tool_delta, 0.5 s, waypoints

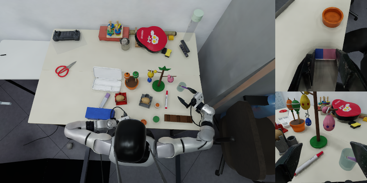R 279 853 313, -67 17 73, 74 1 67, 82. L -44 990 155, 75 64 15, 21 -2 -98, 33. Camera 1004, 0 94 35, 100 0 0

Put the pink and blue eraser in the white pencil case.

R500500500500500500501 L505500496501500501467
